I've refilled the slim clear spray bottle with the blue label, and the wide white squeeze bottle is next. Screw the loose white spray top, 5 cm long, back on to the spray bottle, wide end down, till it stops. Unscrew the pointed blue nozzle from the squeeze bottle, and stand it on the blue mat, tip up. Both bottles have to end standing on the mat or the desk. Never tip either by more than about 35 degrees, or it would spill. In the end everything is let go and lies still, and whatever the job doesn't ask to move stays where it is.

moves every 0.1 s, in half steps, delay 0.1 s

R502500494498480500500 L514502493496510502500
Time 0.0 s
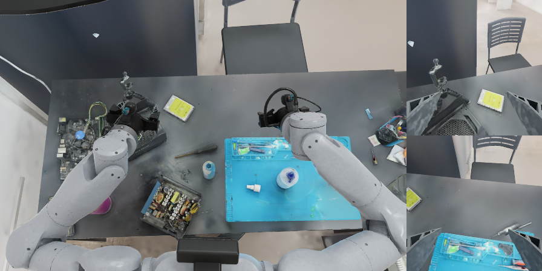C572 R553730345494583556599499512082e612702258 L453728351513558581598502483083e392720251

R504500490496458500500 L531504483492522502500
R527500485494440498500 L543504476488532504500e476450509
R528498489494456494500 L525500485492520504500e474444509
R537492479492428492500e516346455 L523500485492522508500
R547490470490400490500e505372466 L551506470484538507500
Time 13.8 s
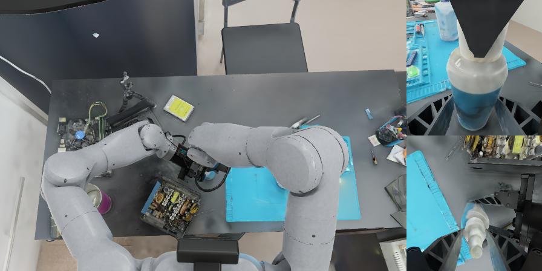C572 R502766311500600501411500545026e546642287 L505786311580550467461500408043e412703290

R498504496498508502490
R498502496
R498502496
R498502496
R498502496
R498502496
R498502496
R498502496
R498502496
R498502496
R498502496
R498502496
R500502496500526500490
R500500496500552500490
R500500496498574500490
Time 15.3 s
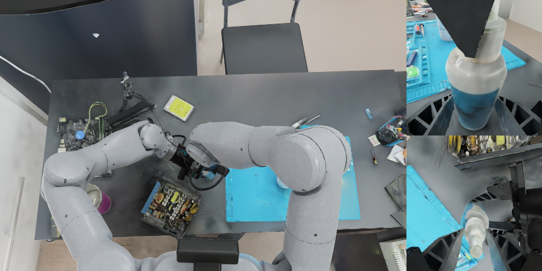C572 R503766311500600501427500569026e549644288 L505786311580550466461500408043e412703290

R500500496498590502490
R498502498500596502490
R498502498500596502490
R496502496498578502490
R494502496496560502490
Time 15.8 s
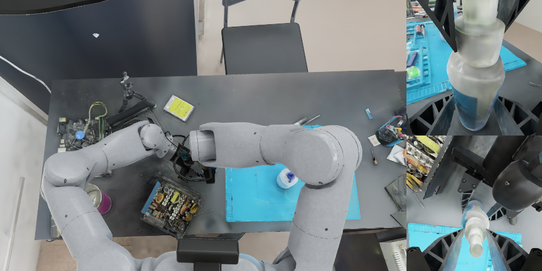C572 R503766311500600501504499600026e555648291 L505786311580550467461500408041e412703290

R496502496498532502490e496500500
R498502496498506500490e490492498
R500500496
R500500496
R500502496
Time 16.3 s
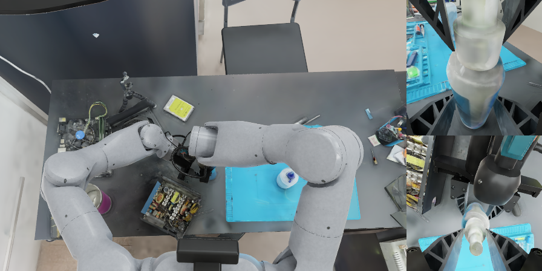C572 R502766311500600501518499598026e557649291 L505786311580550467461500408041e412703290

R500502496
R500500496
R500500496
R500500496
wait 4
R500500496500500500516 L500500500500500500538
R500500496500500500516 L500500500500500500538
R502500504502500500512 L500502498498502500523
R502500508 L500502498498502500505
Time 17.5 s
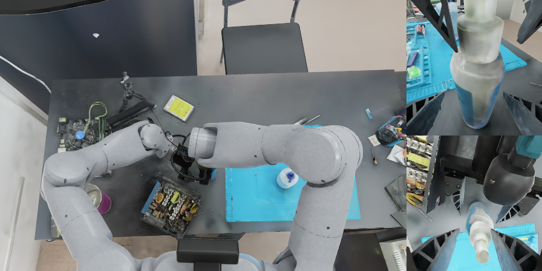C572 R502766310500600499517501598040e556649291 L505786311580550467462500408077e412703290

R500500508
R500500506
hold
R500484502 L486490503
R502468500500504500500 L472482511
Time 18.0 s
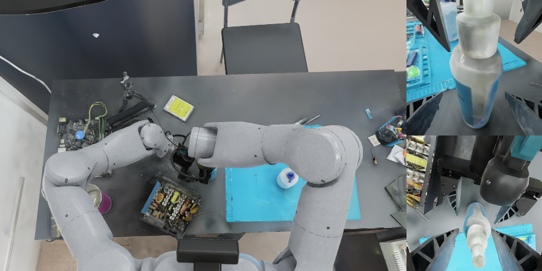C572 R502766311500600500518500598040e557647290 L504786311580550465460499408077e411702290

R502442500500506500500 L453464524
R504426500500506502500e494432452 L443450530502496500500
R528414497502504504500e516420433 L471416521502488500500
R560408494506500502500 L502388504500482498500
R584432489502502504500 L535380485500478496500
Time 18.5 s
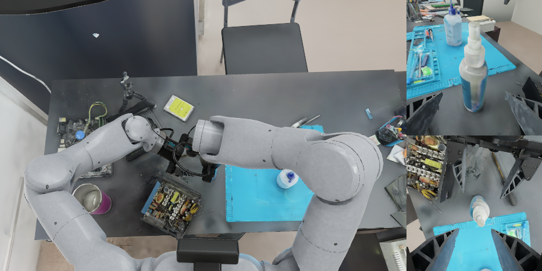C572 R506750309499600499521501598040e560637281 L497772314581550469465498406077e404696286

R602458490 L549390474500474496500
R613484488500508500500e564476434 L574422451500476494500
R612496490500512498500e548478440 L590454439500474494500e483510477
R616504490498512494500 L601482428498474496500e500530496
R612508490498512494500 L605496426496474494500
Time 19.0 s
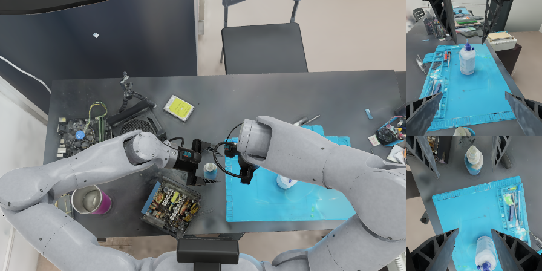C572 R533744306500600499525501597040e578630266 L514753306588547492491500400077e396691278

R610518492500510496500 L608520440496474492500
R608524492500506500500 L610540456498472492500
R602532492500504502500 L605562476498474494500
R596536493502502504500 L603574488498478494500
R568526494 L594580505500478494500
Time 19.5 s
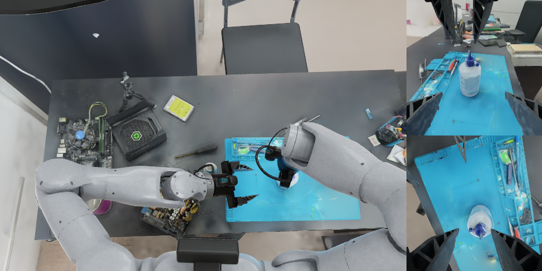C572 R562751304502600499528500596040e590633257 L541762298589541517518500402077e409706287

R544516496502502504500 L590580507500480494500e594598501
R520506501 L564560506500484496500e568574490
R506500500 L542538502498490496500
L520518503
L506508502
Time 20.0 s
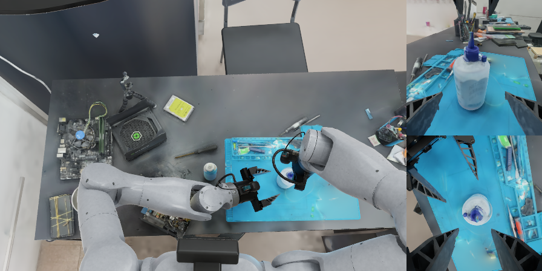C572 R570754304500600500529500596040e594635254 L558776300588537529532500405077e427724288

L502500502
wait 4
R500512502 L512506506
R498522504 L524512513
R496536502 L537516517
R496546502 L547520520
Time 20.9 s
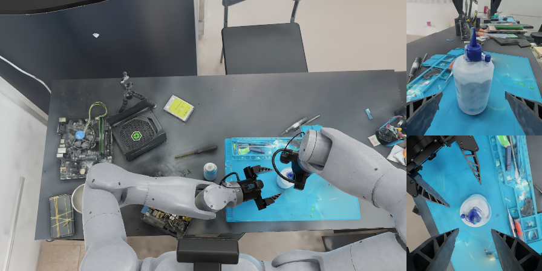C572 R570757305500600501529499596040e595637256 L562779303588538530533500405077e432726289

R496546498 L549518516
R496542496 L546518512
R496530496 L534512507
R498520496 L522508505
R498510500500500500492 L510502502500500500492
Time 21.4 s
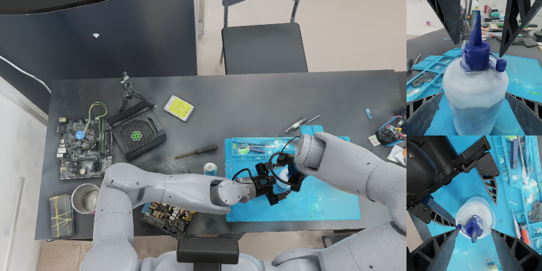C572 R569766304500600500529500596040e596641262 L571782306588538530533500405077e441728289

R498504500500500500492 L504500500500500500492
R498502500500500500484 L500500500500500500484
R498502500500500500484 L500500500500500500484
R498500500500500500484 L500500500500500500484
R498500502500500500486 L500500500500500500484
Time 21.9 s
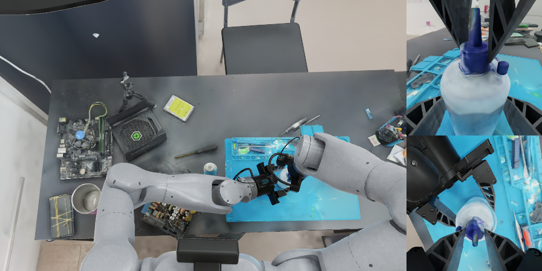C572 R569766304500600500529500596022e596642262 L572783306588537530533500405059e443729289

R498500502500500500492 L500500500500500500492
R498500500500500500492 L500500500500500500492
R498500500500500500492 L500500498500500500492
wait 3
R500500498500476500490
R500500498500454500490
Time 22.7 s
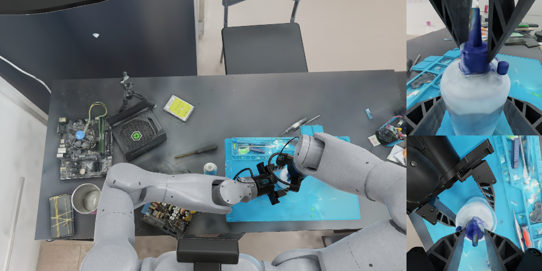C572 R569766304500600500526500597021e595642263 L572783306587537531533500406059e443729289

R502500496500432500490
R502500496498416500490
R502500496498412500490
R502500496498412500490
R502498496500414498490
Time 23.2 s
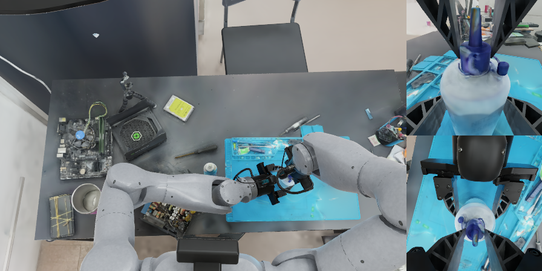C572 R569766305499600500456499590021e590638265 L572783306587538531533500406059e443729289

R504496498500414498490
R504494498500412500490
R504496498500412500490
R504496498500414498490
R504494500500414498490
